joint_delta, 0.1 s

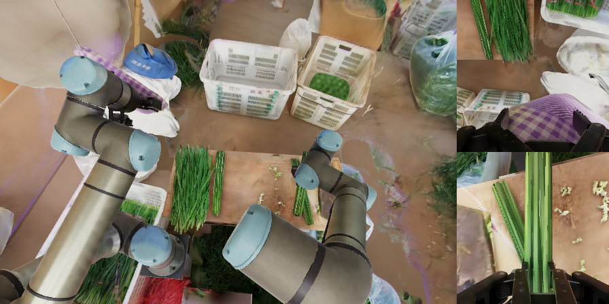R joints 60 -108 141 -123 -91 -17, 321 -285 99, -1 0 -100, 22 97 0, 27. L joints 73 -127 112 -104 -82 -15, 375 313 438, 51 0 -86, -1 100 0, 88. Camera -127 2 1028, 52 3 -85, 8 -100 1

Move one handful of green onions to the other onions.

R506497497505500506473
